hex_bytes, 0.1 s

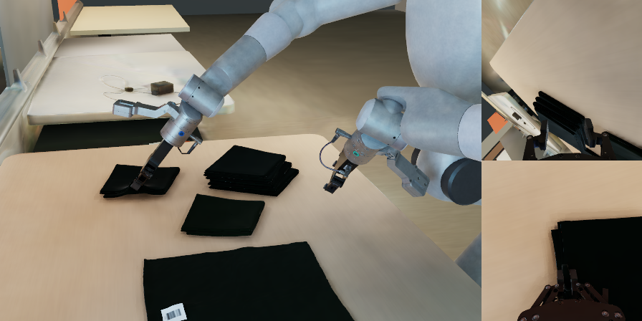R -235 510 1098, -60 80 3, 4 0 100, 9. L 198 458 1023, -17 68 71, -41 61 -68, 50. Camera 545, 0 38 92, 100 0 0

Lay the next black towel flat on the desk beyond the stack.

8017F880E800800800FFF8008008008008008004AE
